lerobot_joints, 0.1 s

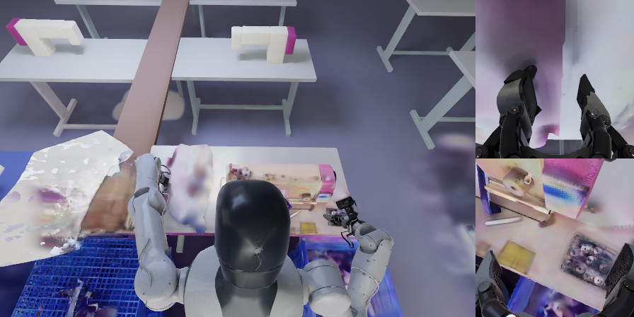R joints -104 -63 137 -114 -32 -45 64, 358 -447 163, 76 31 -57, 38 -92 1, 121. L joints 0 -68 73 -21 113 16 56, 548 438 32, 7 0 -100, 0 100 0, 43. Camera -92 26 1271, 55 -1 -83, 0 -100 1
{"right_j1.pos": -104.2, "right_j2.pos": -63.2, "right_j3.pos": 136.6, "right_j4.pos": -113.6, "right_j5.pos": -32.4, "right_j6.pos": -45.0, "right_j7.pos": 63.8, "right_grip.pos": 100, "left_j1.pos": 0.2, "left_j2.pos": -68.5, "left_j3.pos": 72.8, "left_j4.pos": -20.7, "left_j5.pos": 112.7, "left_j6.pos": 16.0, "left_j7.pos": 56.0, "left_grip.pos": 35}

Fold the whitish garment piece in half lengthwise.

{"right_j1.pos": -104.2, "right_j2.pos": -63.2, "right_j3.pos": 136.6, "right_j4.pos": -113.6, "right_j5.pos": -32.4, "right_j6.pos": -45.0, "right_j7.pos": 63.8, "right_grip.pos": 100, "left_j1.pos": 2.4, "left_j2.pos": -69.0, "left_j3.pos": 71.5, "left_j4.pos": -17.6, "left_j5.pos": 112.8, "left_j6.pos": 16.3, "left_j7.pos": 57.1, "left_grip.pos": 35}
